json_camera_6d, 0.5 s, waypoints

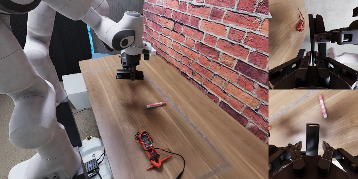R -7 -85 898, -1 68 73, -3 73 -68, 60. L -55 -93 935, -6 73 -68, -9 -69 -72, 11. Camera 688, 0 -79 -61
{"right": {"position": [-0.007, -0.085, 0.898], "rotation": [0.999, 0.029, -0.013, -0.031, 0.731, -0.682], "gripper": 0.060}, "left": {"position": [-0.055, -0.093, 0.935], "rotation": [0.994, -0.023, -0.107, -0.094, -0.685, -0.722], "gripper": 0.011}}

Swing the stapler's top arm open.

{"right": {"position": [-0.006, -0.082, 0.899], "rotation": [0.997, -0.009, -0.078, -0.047, 0.735, -0.676], "gripper": 0.060}, "left": {"position": [-0.054, -0.092, 0.935], "rotation": [0.994, -0.025, -0.104, -0.093, -0.682, -0.725], "gripper": 0.000}}
